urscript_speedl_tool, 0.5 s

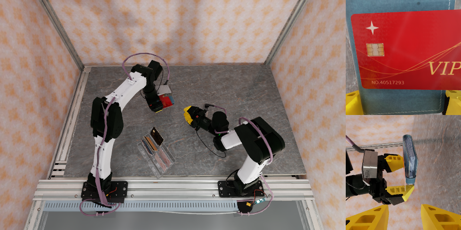R 64 817 490, -79 10 61, 4 99 -11, 32. L -89 838 558, 15 99 6, 38 -1 -93, 72. Camera 943, 0 86 50, 100 0 0

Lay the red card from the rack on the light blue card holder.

speedl(in_tool([0.001, 0.000, 0.001, 0.00, 0.00, 0.00]), a=5) # right
rq_move(166) # right
speedl(in_tool([0.000, 0.000, 0.000, 0.00, 0.00, 0.00]), a=5) # left
rq_move(168) # left
